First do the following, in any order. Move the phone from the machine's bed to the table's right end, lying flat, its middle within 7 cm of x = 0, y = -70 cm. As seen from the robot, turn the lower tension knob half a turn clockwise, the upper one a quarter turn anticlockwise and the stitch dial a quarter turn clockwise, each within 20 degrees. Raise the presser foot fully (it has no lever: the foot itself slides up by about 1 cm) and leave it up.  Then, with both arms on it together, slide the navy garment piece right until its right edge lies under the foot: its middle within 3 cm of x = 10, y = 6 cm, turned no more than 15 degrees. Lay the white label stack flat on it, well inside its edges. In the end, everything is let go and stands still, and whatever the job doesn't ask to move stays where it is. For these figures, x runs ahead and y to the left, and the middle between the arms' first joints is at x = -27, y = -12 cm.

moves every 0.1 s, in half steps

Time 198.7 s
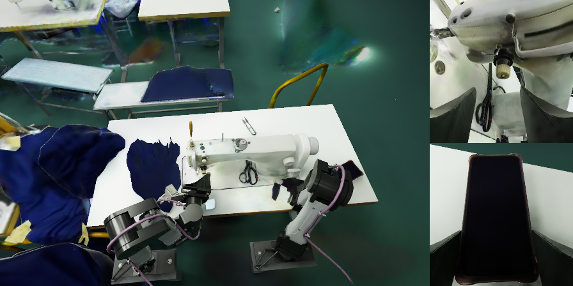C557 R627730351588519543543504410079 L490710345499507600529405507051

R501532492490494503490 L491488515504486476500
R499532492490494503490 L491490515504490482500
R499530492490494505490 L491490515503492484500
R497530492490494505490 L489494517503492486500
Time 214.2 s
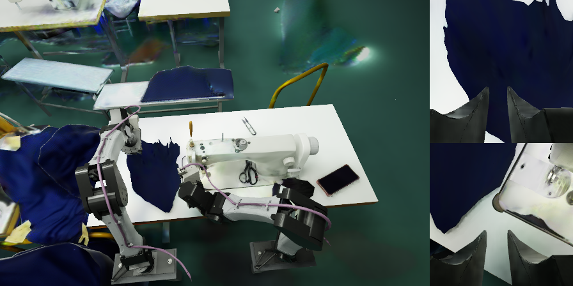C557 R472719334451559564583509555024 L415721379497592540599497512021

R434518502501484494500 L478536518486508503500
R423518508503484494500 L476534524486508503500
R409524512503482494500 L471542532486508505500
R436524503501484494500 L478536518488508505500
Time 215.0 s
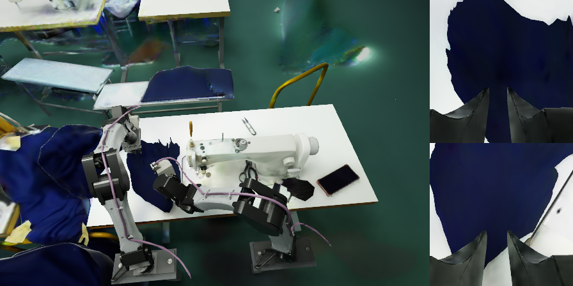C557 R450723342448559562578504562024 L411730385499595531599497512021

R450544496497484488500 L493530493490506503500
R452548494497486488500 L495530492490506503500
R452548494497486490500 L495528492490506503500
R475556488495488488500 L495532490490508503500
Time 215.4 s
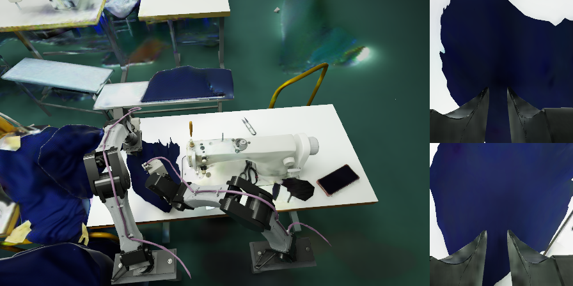C557 R444727344448561560576501565024 L411734384500596527599497512021

R489554483495490488500 L495530490490508503500
R494550481495492490500 L495530490490506503500
R494538481495492492500 L495522492492506503500
R494536481495492494500 L495520494492506503500
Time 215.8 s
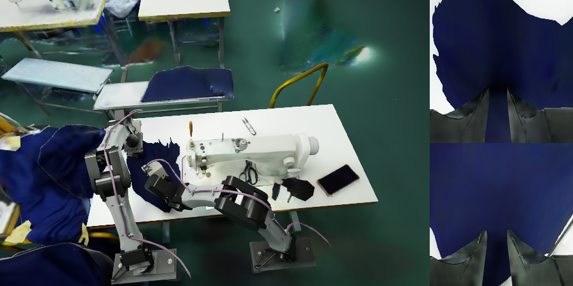C557 R444732343450563559576499565024 L411737384500597525599497512021

R494534481495492494500 L495520494492506503500
R494538481495492494500 L495524492492506503500
R494540481495492492500 L495528490492506503500
R494540481495492492500 L495532490492506503500
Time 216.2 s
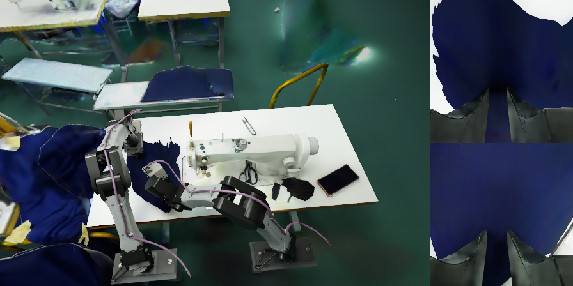C557 R444734343451565558575498566024 L411737384500597525599497512021

R493536483495492494500 L497534488490506503500
R496534482495492494500 L497534488490506503500
R496532482495494494500 L495534488490506503500
R496532482495494494500 L495532488490506503500
R498532482495494494500 L495532488490506503500
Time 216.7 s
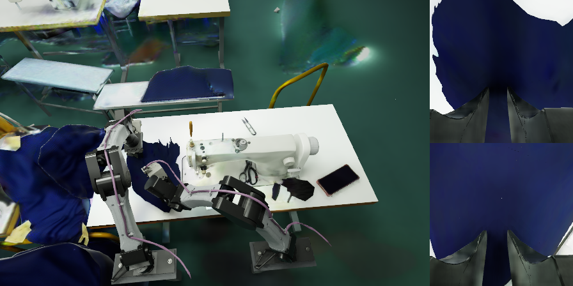C557 R444735343451565558575498566024 L411737384500597525599497512021

R498532482495494494500 L497532488490506503500
R498532482495494494500 L497532488490506503500
R500530482495494494500 L497532486492506503500
R502530482497494494500 L497532486492506501500
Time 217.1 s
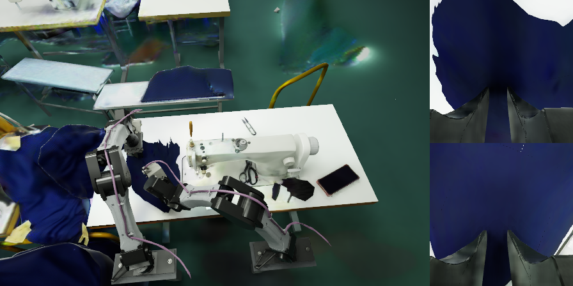C557 R443735343451565558575497566024 L411737384500597524599497511021

R503528484497494494500 L497532484490504501500
R505528484497496494500 L497532484490504501500
R503526484494496496500 L497532486490504503500
R503526484494496496500 L497532486490504503500
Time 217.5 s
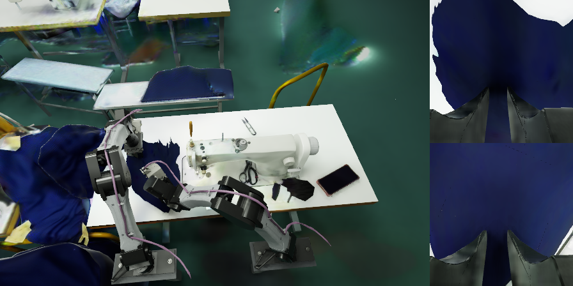C557 R443735343451565558575497566024 L411737384500597524599497511021

R525526486494496496500 L517532485490504503500
R545526486494496496500 L539532487492504501500
R563526485494496496500 L553532486490504501500
R581526487493496491500 L571532486490504501500
R595526490493496489500 L584532485490504499500
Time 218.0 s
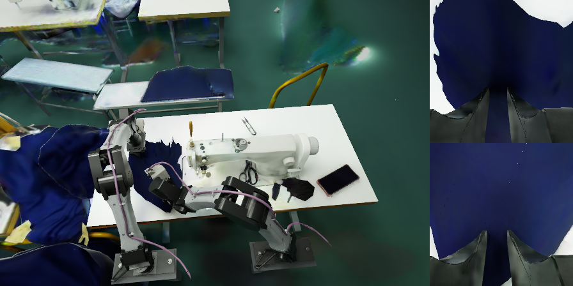C557 R446735342448562559574499567024 L413737385498597524599499511021

R597530492493496487500 L590534484490502497500
R599530494493496487500 L588534481490502497500
R599528496495498488500 L586534481490500497500
R599528496495498488500 L588534479490500495500
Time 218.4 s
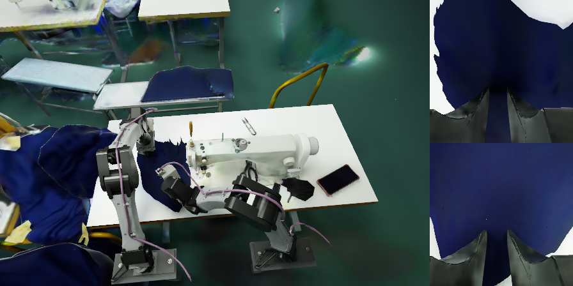C557 R457735342447563557574500568024 L424737386497597524600500510021

R601528497495498488500 L588534477490500495500
R581528497495498488500 L568534476490500495500
R561526495495498488500 L549534472490500495500
R540506497499500492500 L532514477494500496500
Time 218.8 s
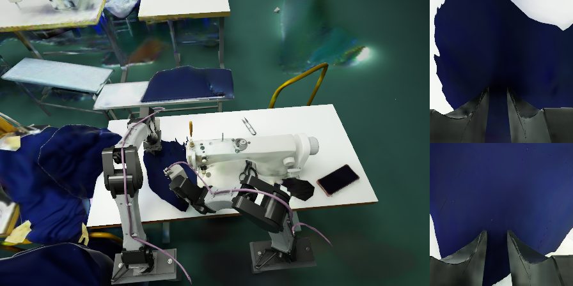C557 R463735342447563557573500568024 L431737387498597525599500510021

R532484501500500498500 L530492482498502496500
R526448504505502506500 L529458490508502497500
R517416509509502515500 L528422498516504497500
R527420488511510515512 L513408493518504500517
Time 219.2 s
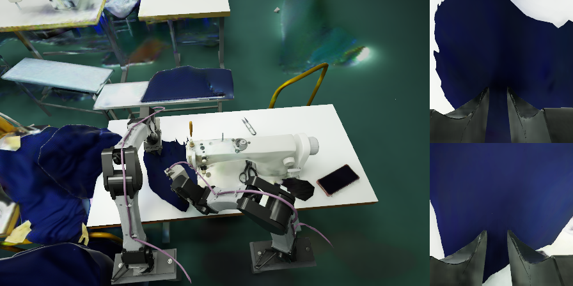C557 R465732341446563556572500569026 L432734387498596528599499511024

R537434465511516513512 L493400491520504500517
R553462448510524505507 L477410482518504502510
R563478445506536504513 L464418475514504501517
R574478458507548507513 L448420470514504503517
